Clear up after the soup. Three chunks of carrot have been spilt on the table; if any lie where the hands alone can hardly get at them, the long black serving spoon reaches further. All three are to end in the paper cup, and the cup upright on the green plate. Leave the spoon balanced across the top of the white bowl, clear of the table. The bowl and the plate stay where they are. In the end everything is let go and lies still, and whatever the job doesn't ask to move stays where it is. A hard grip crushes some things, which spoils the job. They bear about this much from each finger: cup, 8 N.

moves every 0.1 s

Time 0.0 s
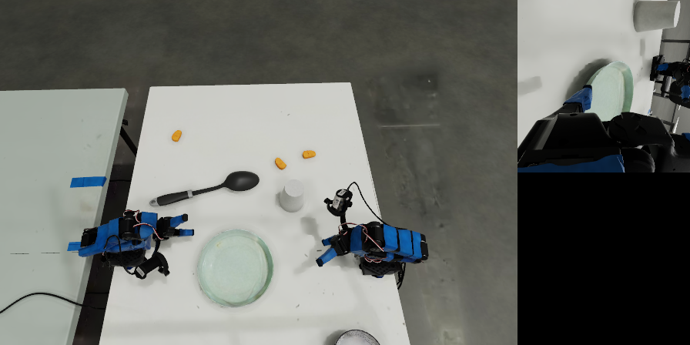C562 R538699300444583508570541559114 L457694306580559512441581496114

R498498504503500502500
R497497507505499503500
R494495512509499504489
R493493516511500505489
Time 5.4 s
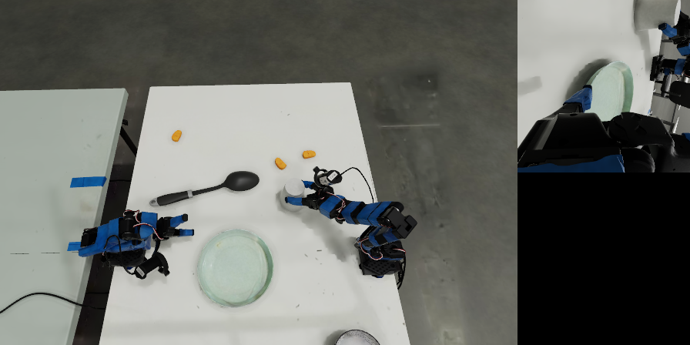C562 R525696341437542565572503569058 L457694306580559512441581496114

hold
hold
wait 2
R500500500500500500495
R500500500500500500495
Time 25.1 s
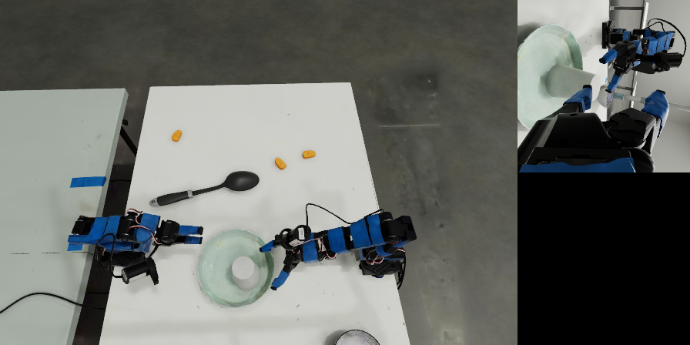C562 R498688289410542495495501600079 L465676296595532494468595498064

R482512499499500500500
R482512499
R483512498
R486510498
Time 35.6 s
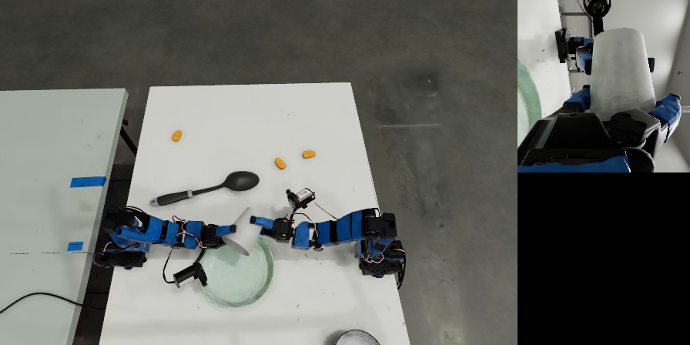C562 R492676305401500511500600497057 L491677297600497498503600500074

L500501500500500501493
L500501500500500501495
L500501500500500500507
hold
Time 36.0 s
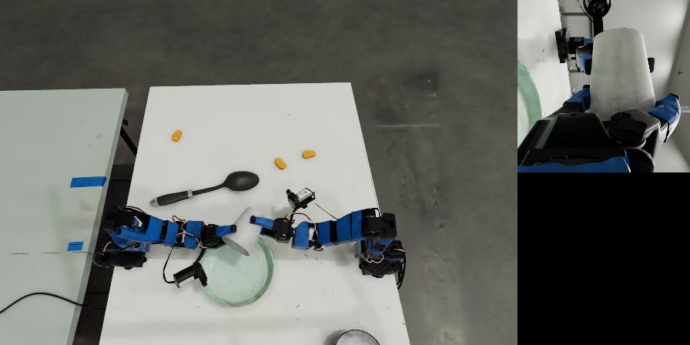C562 R492676305401500511500600497057 L491677297600497498503600500074

hold
hold
hold
hold
hold
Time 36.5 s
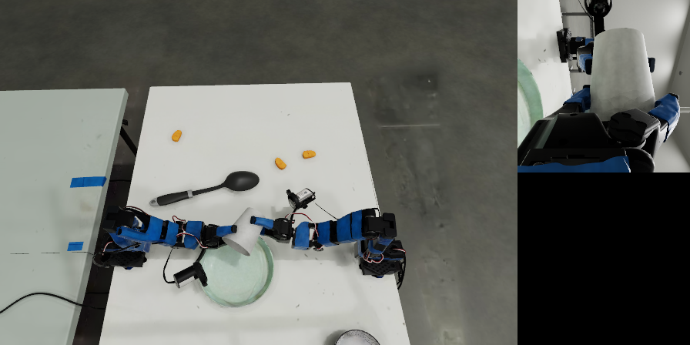C562 R492676305401501511500600497057 L491677297600498498502600500073

hold
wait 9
R500500499500500500523
R500500500500500500523
R500500500500500500516
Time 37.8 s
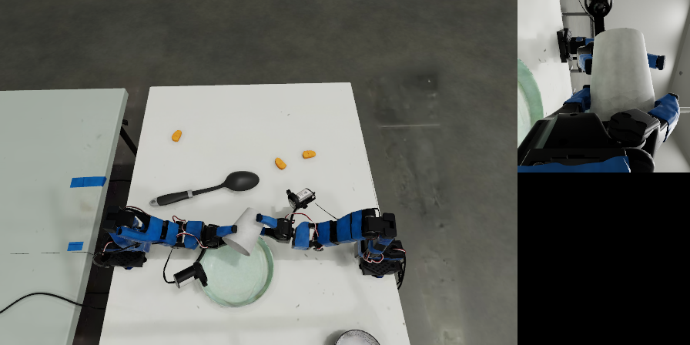C562 R492677305401501511500600497077 L491677297600498498502600500073

hold
hold
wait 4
R504504499
R509508499501500500500
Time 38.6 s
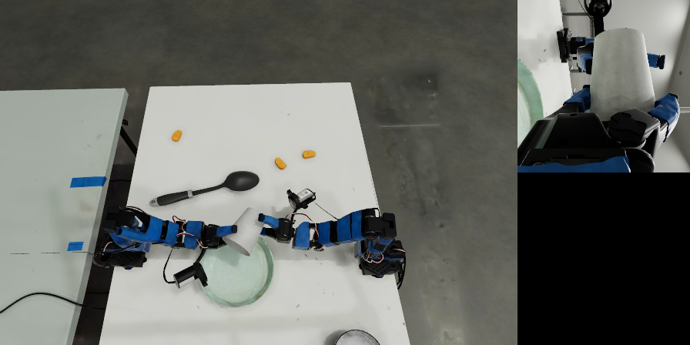C562 R493677305401500511500600497079 L491677297600498498502600500073

R515506498 L500497497496501500500
R520505497 L500495494492503501500
R521502501504502498500 L500496492488503503500
R522504506508504495500 L500496492487503503500
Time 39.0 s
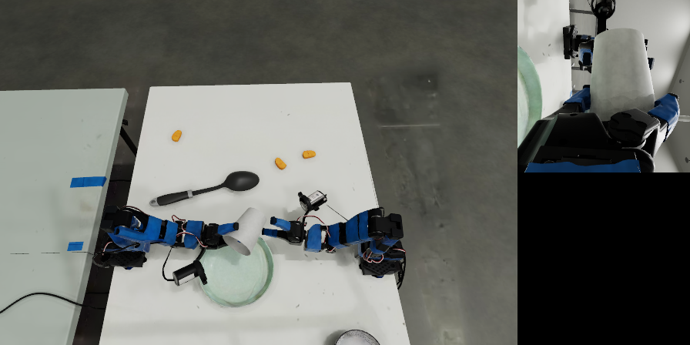C562 R501680305401503513503600500079 L491678297600503497497599488073

R514504513511506492495 L500497490485504504500
R505503518513507490495 L500498489483504505500
R501504520513507489493 L500497489484503505500
R500505521512506488493 L499497489483503506500
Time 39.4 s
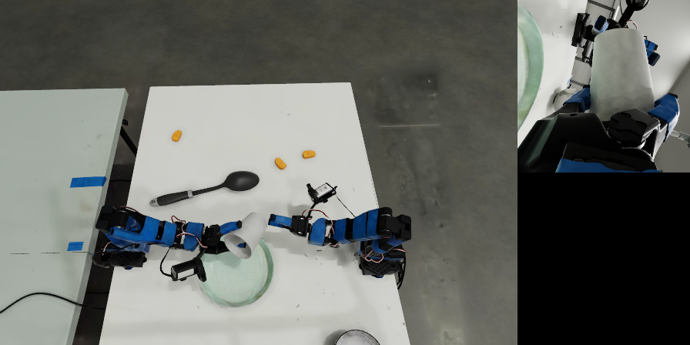C562 R503683312404516523520597517072 L491679294599511494488593465073

R499505522511506487493 L499497490483502506500
R498506523511505486495 L500498490483502506500
R499506524511505486495 L500498489483502506500
R500507524511504486500 L499498489484501506500
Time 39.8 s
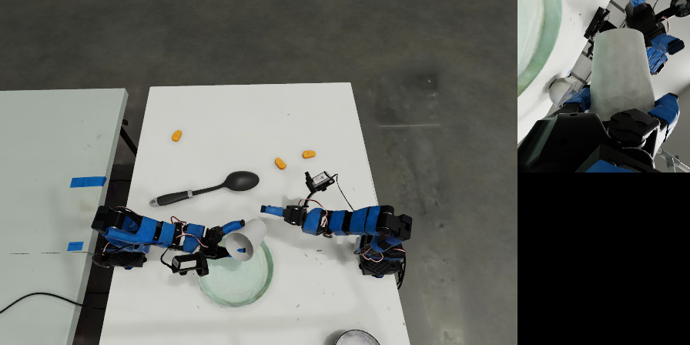C562 R502684320409526532536589529066 L491679292598518491480581445073

R501508525510504484495 L499497489483501506500
R502508525509503484500 L499497490483500507500
R503507526509503484495 L499498490484500507500
R504509526508502483500 L499498489484500507500
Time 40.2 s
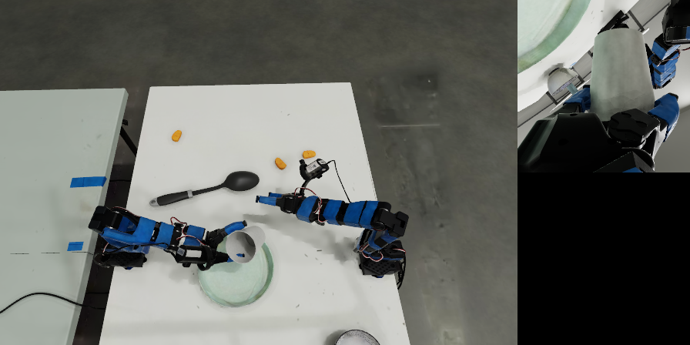C562 R502687332420542542558570541060 L491680290595527487473560425073

R506509527507502483495 L499499489484499508500
R506509527506501483500 L499498489484499507500
R508509527506500482495 L498498489484499507500
R510510528505500482500 L498498489484498508500
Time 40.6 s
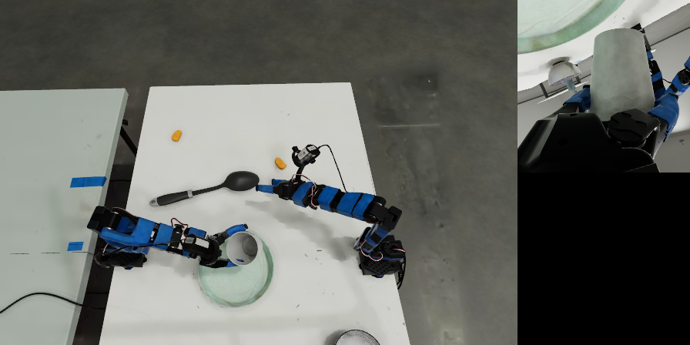C562 R505690343432556548574549547055 L491681287592536484471537412073

R511510528504499482500 L498499488484498508500
R512510528503499481500 L498500488484498508500
R514510529501498482500 L498505489486497509500
R515510529501498482500 L498509490487497510500
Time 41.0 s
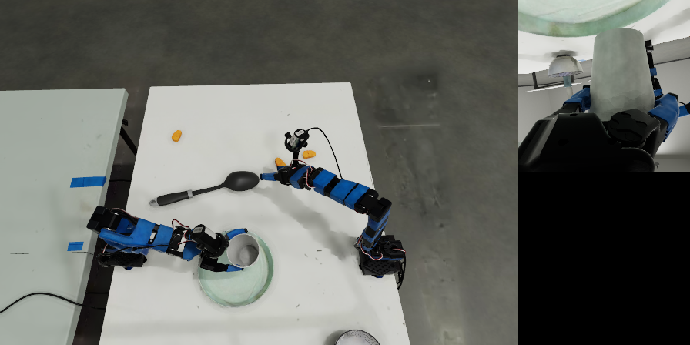C562 R509694355448569550582525551054 L490682284589542481474513404073

R510507517500499490500 L498505492492499506500
R509505514500499492500 L498508493496500503500
R511506515499497489500 L498510493496500502500
R512506516499498490500 L498512494497501502500
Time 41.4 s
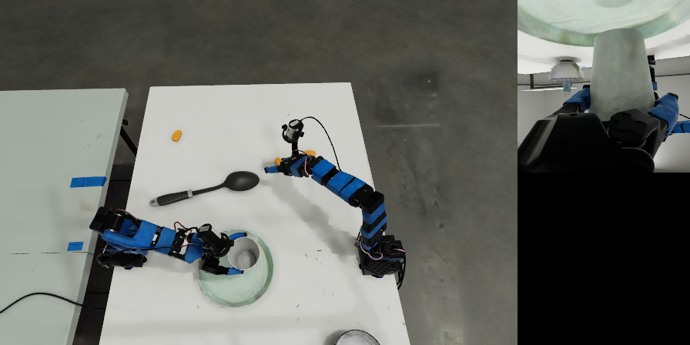C562 R512695361457575549584513553054 L490686283587546481476505403073

R507505510499499494500 L498507495
R506504507499498495500 L498505495
R507503508499498494500 L498504495
R507504508499499495500 L498505495
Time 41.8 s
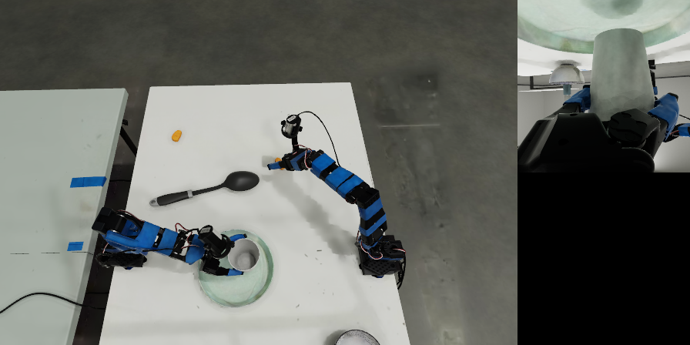C562 R514696365461578548583508555054 L490689283586546480476505403073

R506505506499498495500 L499504496
R505504504499499496500 L499503496
R505503505499499497500 L498501496
R506503505499498496500 L498500495
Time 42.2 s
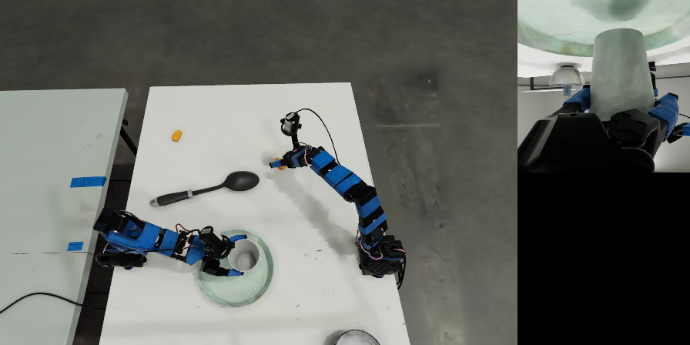C562 R516697367464580547583504556054 L490690283586547480475505403073

R506503505499499496500 L499499496
R504502503 L499499496
R502502501 L499499495
R501502499 L499500497
